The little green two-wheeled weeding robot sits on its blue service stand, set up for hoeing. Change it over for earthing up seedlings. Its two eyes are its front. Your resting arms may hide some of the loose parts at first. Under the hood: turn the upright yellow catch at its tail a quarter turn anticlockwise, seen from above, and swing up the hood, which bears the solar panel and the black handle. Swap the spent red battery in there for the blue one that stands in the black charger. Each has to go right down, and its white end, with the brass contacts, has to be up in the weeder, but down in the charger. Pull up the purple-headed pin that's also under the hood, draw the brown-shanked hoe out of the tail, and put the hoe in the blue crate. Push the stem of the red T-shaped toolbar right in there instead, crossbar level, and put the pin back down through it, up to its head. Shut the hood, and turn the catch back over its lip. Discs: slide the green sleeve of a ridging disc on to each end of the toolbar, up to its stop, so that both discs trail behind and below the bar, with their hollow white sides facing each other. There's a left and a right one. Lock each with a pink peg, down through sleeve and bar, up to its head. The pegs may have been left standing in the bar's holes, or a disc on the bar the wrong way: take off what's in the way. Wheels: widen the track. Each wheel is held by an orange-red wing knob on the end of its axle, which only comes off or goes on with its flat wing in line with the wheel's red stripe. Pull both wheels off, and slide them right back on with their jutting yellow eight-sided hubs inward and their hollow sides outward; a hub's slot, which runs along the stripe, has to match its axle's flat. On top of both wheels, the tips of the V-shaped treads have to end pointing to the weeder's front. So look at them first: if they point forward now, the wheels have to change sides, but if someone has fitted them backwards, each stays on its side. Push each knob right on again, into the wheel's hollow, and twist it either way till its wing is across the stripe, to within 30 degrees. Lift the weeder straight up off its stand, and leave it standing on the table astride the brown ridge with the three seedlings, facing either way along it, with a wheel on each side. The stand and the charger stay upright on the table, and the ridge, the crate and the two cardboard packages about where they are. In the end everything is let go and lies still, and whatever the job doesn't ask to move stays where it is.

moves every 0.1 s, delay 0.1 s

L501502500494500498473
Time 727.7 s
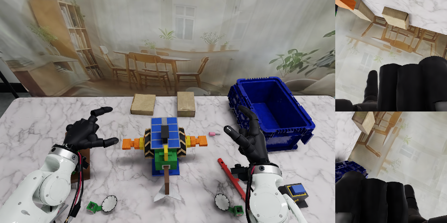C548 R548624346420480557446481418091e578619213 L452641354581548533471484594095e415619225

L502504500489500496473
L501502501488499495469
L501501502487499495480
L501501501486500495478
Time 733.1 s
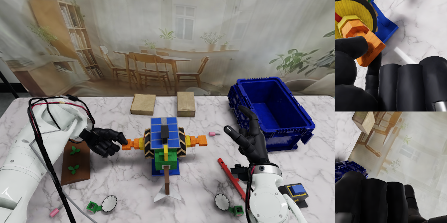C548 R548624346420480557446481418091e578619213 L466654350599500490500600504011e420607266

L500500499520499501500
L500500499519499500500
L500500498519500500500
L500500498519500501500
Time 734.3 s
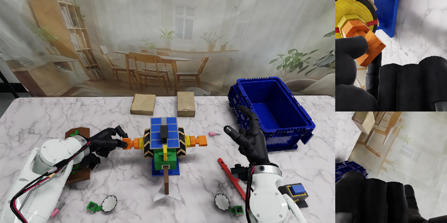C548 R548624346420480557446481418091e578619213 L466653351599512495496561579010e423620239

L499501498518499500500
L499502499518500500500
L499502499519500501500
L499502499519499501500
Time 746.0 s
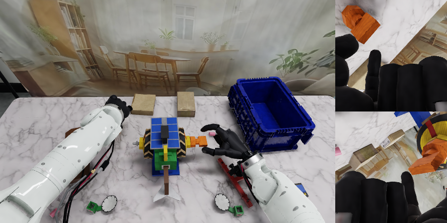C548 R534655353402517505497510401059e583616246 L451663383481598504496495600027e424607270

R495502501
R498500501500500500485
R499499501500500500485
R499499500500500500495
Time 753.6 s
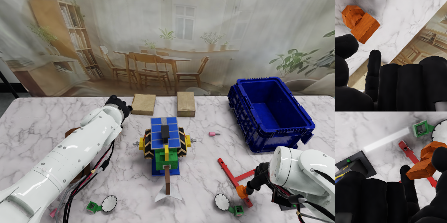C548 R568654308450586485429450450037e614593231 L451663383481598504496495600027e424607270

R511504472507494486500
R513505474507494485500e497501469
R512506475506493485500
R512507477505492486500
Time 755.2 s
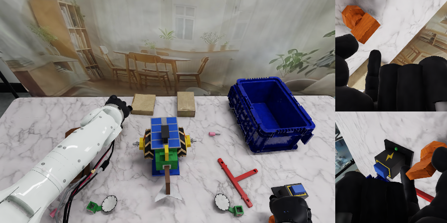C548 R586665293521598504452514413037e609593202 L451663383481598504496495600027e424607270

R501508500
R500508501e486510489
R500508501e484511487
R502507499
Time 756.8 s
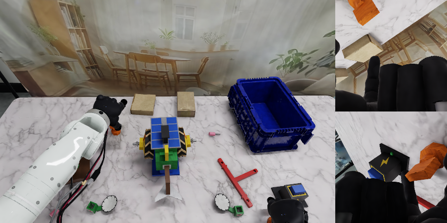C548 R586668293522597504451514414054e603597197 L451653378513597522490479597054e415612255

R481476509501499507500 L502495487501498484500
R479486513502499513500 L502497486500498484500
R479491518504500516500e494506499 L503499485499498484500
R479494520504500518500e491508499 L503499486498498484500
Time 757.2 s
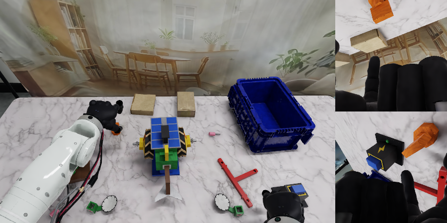C548 R577662297506600505450508414054e603598198 L453651372535591523483482597054e414614248

R480495520504501519500 L503500486498497484500
R481494520504501518500 L504500486498497484500
R480495520504501518500 L505502485497498483500
R480496520503501518500 L505502485497498483500
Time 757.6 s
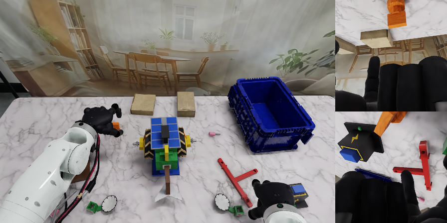C548 R567661304478597509449496414054e599601198 L455651366555581521477490597054e415617242

R481496521503501518500 L504502486496498484500
R482495522504501518500 L505502485496498484500
R483496522503501519500 L505502485496498483500
R483497522502501519500 L505504485496498483500
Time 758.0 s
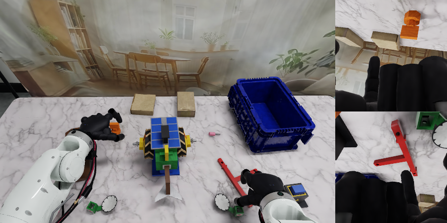C548 R558660312452587511452484414054e594606200 L457652360573566519473502596054e417619236

R484497523502502518500 L504504486496497484500
R484497523502502518500 L505503487496497484500
R484497523502502519500 L506503487496497483500
R484497524502502519500 L505503488496497483500
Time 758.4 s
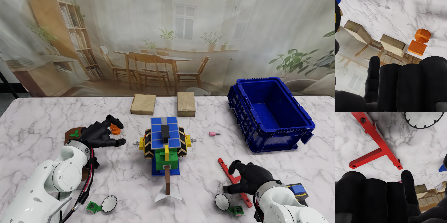C548 R550660320430571513456472415054e588612204 L459652355586548518472514595054e421621230

R484497524501503519500 L505504488495497484500
R485497525501503519500 L505505488495497484500
R485498525501502519500 L505504489495497484500
R486498525501502519500 L505505489494497484500
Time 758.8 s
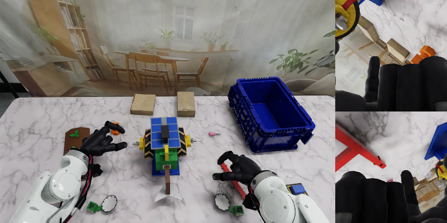C548 R543659329414549514464460416054e581617211 L462653351594527520473527593054e425622226

R486498525500503519500 L506505490494497484500
R486498524500503519500 L506505491494497484500
R486498523499503519500 L506505493493496484500
R486499522499503519500 L506505494493496485500
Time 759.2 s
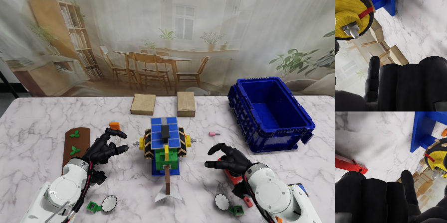C548 R536658338404524516473450418054e574621219 L464654347597506522477540589054e430623223

R487498521499503519500 L507505495493496485500
R488498518498503518500 L507505497492496486500
R494498512499502511500 L505504498495497491500
R494498510498502511500 L504503499495497491500
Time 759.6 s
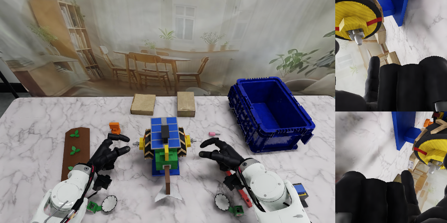C548 R532658344402503518483442420054e568623226 L467655346596491527481551584054e435624222

R493498510497503513500 L505503500494496490500
R493498509498503512500 L505503500495497491500
R495498508498503512500 L505503500495497491500
R496497507497503512500e494501507 L505504500493497490500
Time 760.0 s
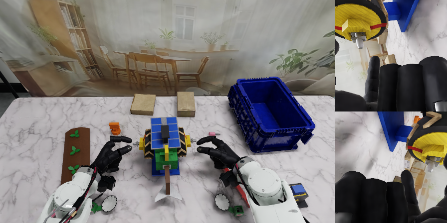C548 R529657348403488522491436424054e565624229 L469656346592480533485559579054e438625221

R496497506496503511500e495500506 L506503500494497490500
R496498506496503511500 L505503500494497490500
R494497506496503513500 L505504500494497490500
R496498506496503512500 L505503500494497491500
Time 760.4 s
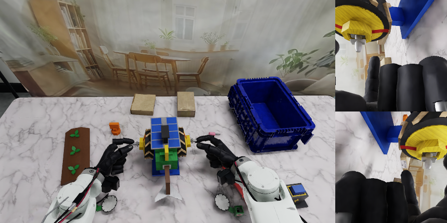C548 R528656350407474526500430429054e563624232 L471656347587470538491567573054e442625221

R498499504498502507500 L503502499497498495500
hold
hold
hold
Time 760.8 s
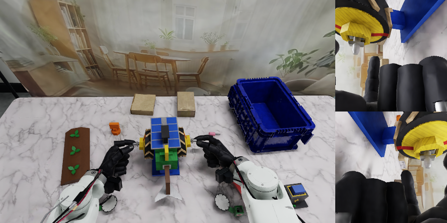C548 R527657351409469528503428430054e562624233 L472657346585467540493570572054e444625221

hold
hold
hold
hold
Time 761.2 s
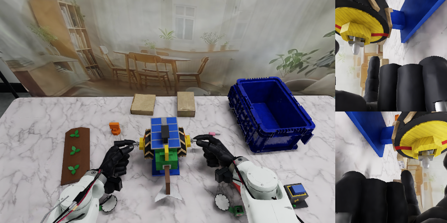C548 R527656351409468528503429430054e561624233 L472657346585467540493570571054e445625221

hold
R490499500501500498500 L509498503500499502500
R481497502501501496500 L518496506500499504500
R476495502 L523495506
R479495501 L520495506
R488498501500499500488 L512497503500500500486
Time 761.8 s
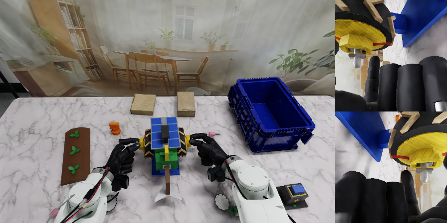C548 R520655352409471529500429429054e558624232 L478656349586470542490569571054e447625222

R495499500500499500488 L506499501500500500486
L501500500500500500495
R497500499 L502501499
R497500499 L503501499
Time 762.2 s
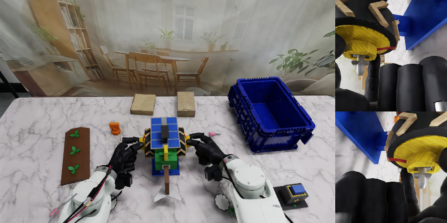C548 R519655352409471529500430429047e557624233 L479655349586470542489569572044e448625222

R497500499 L503501499
R498499500500500500485 L501500500500501500485
R499497502500500500485 L500499502500501500485
R499498501500499500491 L501499501500501500492
R499499501500499500494 L501499501500501500493
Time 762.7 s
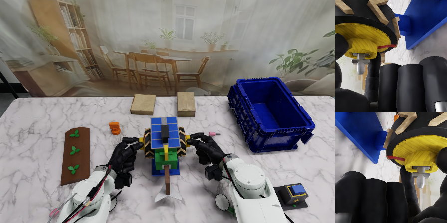C548 R520654352409471529500430429040e558624233 L479655349586470542489569572039e447625222

R510499501500500500494 L490499500500501500493
R521499502500500500494 L480499499
R529499503500501500504 L471499500
R532499505 L469499500
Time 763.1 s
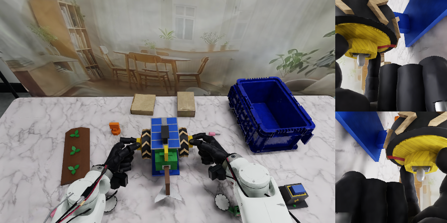C548 R525654352408472528501429430040e560624234 L473655349586469540491569571039e445625222

R528499504 L471498500
R525499504 L475498500
R520498503 L480498500
R513498503 L487498500
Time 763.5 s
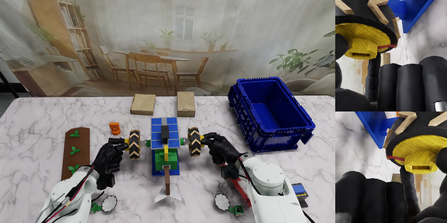C548 R533655353408472528500429430039e564624235 L465655348586470541491569571039e441625222

R511497503 L489499500
R511497503 L489499500
R513498503 L488499500
R512498503 L489499500
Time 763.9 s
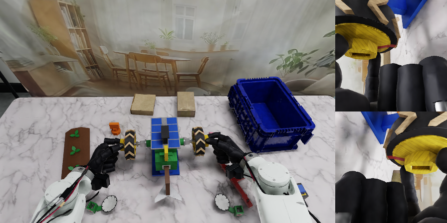C548 R536655354408472528500429430039e566623235 L461655348586470541491569571039e439625222

R511498502 L489499500
R511497503 L489499501
R510497502 L490498501
R507497502 L494498501
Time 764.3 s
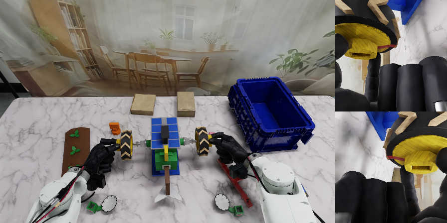C548 R539655354408472528500429430039e567623236 L458655348586470541491570571039e438625222

R505498502 L496498501
R504498502 L497498501
R504497502 L497498501
R503497502 L497498501
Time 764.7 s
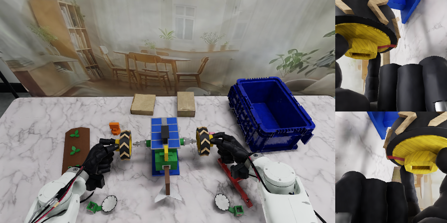C548 R540655354408472528500429430039e567623236 L458655348586470541491569571039e437625222

R503497502 L498498501
R503497502
R502498501
hold
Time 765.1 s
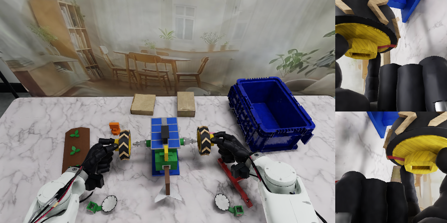C548 R540654354409471529500429429039e568623236 L458655348586470541490569572039e437625222

hold
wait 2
R499492504501497492500
R497484508501495484500
R496477511502494481500
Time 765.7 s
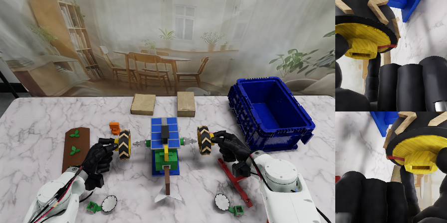C548 R541652356405482526494430429039e570622237 L458655348586470541490569572039e437625222

R494476510502493482500
R494478510502493482500
R493479511503494482500
R492482511504494482500
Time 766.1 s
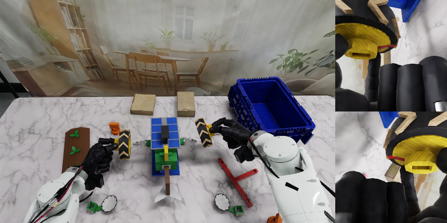C548 R539644360402507518482435426039e576620242 L458655348586470541490569572039e437625222

R492485510504495482500
R491489511505495482500
R490491511506495482500
R490494512507497483500
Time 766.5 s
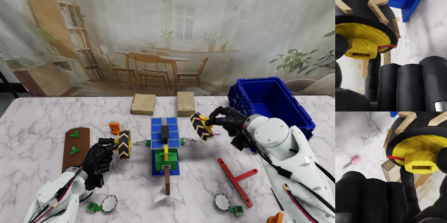C548 R537639364406532513471447420039e579617247 L458655348586470541490569572039e437625222

R489497513509497483500
R488501512509496483500
R489504512508496483500
R490509513508496483500
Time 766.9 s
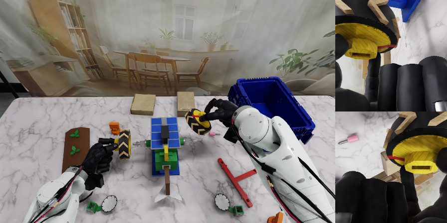C548 R533639370416552515463466413039e580615252 L458655348586470541490569572039e437625222

R489512513507496483500
R489517512506495483500
R489520512505494483500
R490526513504493483500
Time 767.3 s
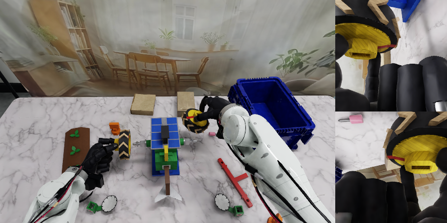C548 R530645375430570516463485408039e578613258 L458655348586470541490569572039e437625222

R490528513504493483500
R490532513503493482500
R491531512502493483500
R494520507501495490500
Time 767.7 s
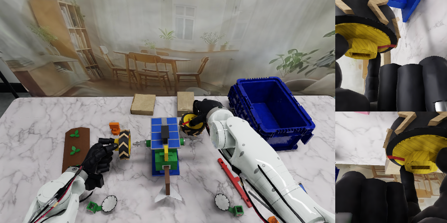C548 R526657381447584514471498404039e575611264 L458655348586470541490569572039e437625222

R497517505500497493500
R498518505501498494500
R496517503501498495500
R498515502500498495500
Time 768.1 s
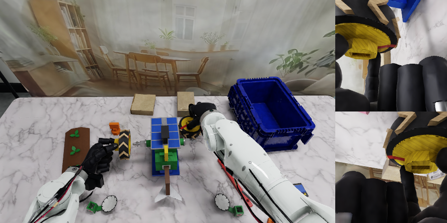C548 R526663382454588514474502403039e571610267 L458655348586470541490569572039e437625222

R498508502500499497500
R499506501
R499507500
R500509499
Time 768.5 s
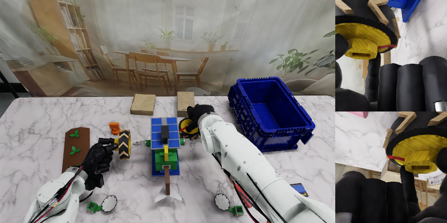C548 R525666383456589514475503403039e569610268 L458655348586470541490569572039e437625222

R499509499
R499509500
R499508500
R499504500
